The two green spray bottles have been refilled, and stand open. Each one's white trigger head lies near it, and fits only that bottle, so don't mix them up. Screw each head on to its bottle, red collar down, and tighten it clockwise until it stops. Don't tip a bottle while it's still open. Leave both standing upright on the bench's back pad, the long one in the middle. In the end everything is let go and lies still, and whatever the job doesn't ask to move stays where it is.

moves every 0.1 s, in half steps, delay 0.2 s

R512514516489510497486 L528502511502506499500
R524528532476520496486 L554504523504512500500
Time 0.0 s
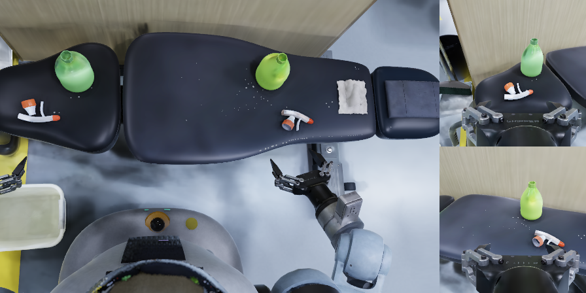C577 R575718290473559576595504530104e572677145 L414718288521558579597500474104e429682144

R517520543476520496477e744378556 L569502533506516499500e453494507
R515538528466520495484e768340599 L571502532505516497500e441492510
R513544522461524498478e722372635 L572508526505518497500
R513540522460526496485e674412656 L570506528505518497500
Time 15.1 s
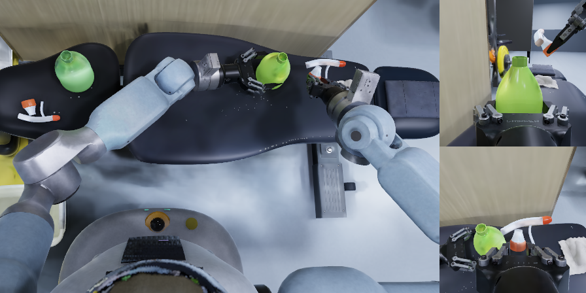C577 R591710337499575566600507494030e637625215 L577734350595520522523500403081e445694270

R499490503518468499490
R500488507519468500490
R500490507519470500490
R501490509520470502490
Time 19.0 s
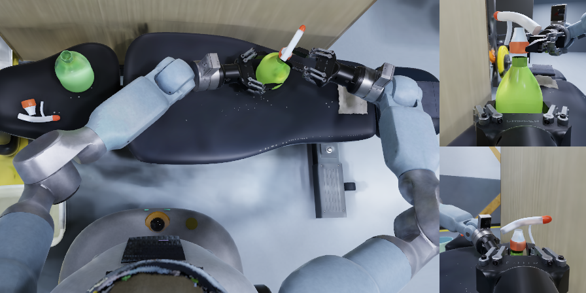C577 R570708350406509532532498595030e623664244 L578734350595520522523500403081e444694270

R499520498
R499524498
R500522500
R500520500
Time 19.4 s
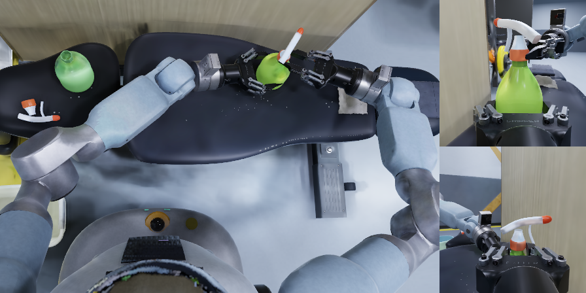C577 R570711349406509532532498595030e622665245 L578734350595520522523500403081e444693272

R502524499 Le492486514
R502524499 Le490484515
R502522499495500496490 L498500501501486502490
R502522499495502496490 L496500505501468502490
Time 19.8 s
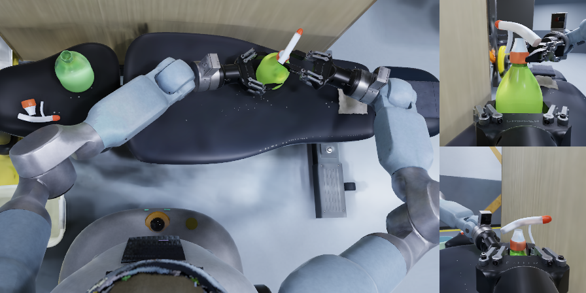C577 R570712349405508532532497595030e621667246 L578734350595520523523500403081e443692272

R501524497495502496490 L497500502500462500490
R501524495 L497500499499464498490
R503522493 L499500498499464498490
R505522492 L501500497499464498490
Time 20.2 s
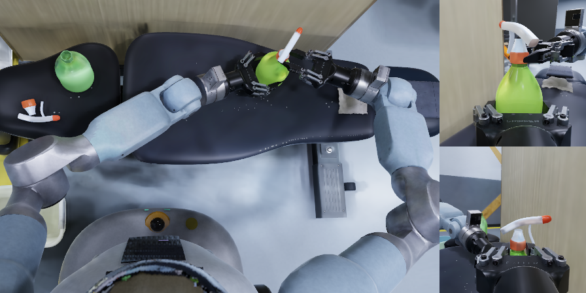C577 R570711350406508532532497595030e621667246 L577734352588521543544501410081e440697267

R505524492 L501500497499464498490
R503524493 L500502496499464498490e530518472
R503522493 L500502496498462501490e534506491
R504520495 L501502497498462501490
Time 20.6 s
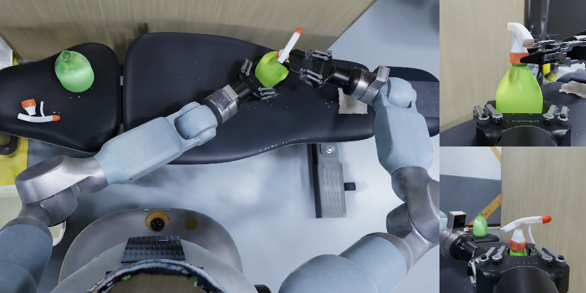C577 R570712350406508532532497595030e621667246 L576734353573520565567501425081e443701261

R504520495 L502502496500480500490
R508520493 L504502495506498506490
R505518497 L503500498
R503518498 L503500498
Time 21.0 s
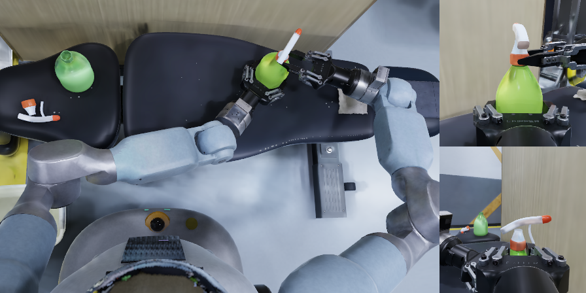C577 R570712350406509532531497595030e621667246 L575734354559521578580499440081e447696269

R503516498 L503500498e500506493
R503516498 L503500498e500506493
R503516498 L503500498e500506493
R503516498 L503500498e500506493
R503516498496516498490 L502498499
R505516497496530498490
R503518493497536499490 L502500496
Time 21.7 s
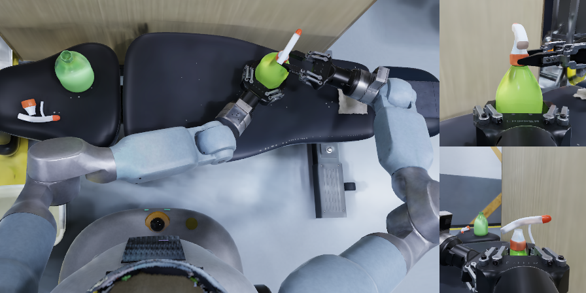C577 R570712350406509534533497594030e622666244 L575734354559521578580500440081e447695270

R502516492497536499490 L502500496
R502516492495534499490 L502500496
R502514492495534499490 L502500496
R502512492496534500490e517472450 L502500496
